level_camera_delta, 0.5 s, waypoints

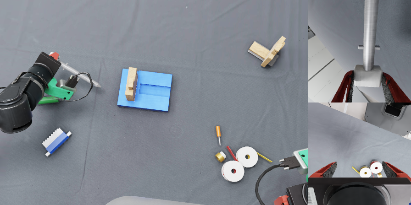R 305 727 -40, -2 99 -10, -97 -4 -23, 98. L -260 805 293, 6 71 70, -59 59 -55, 31. Camera 921, 0 97 22, 100 0 0

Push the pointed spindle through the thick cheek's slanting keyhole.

R500500500 L518518495506488478469
